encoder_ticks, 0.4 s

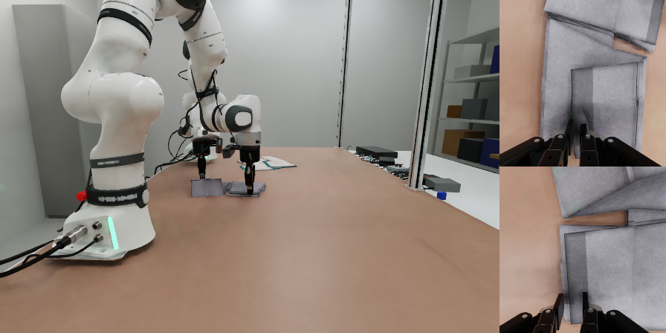R joints 66 19 -11 -139 9 159 -129, 295 -132 24, 2 2 -100, 7 100 2, 26. L joints -72 28 -17 -144 -33 201 -61, 87 -14 29, 9 -44 -89, 16 -88 45, 12. Camera 331 -1159 340, -4 98 -21, 100 4 0
2799,2267,1923,467,2155,3862,577,26,1232,2367,1854,414,1672,4330,1357,12

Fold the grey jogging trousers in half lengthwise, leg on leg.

2785,2297,1940,482,2175,3865,561,0,1251,2409,1845,444,1701,4340,1349,0
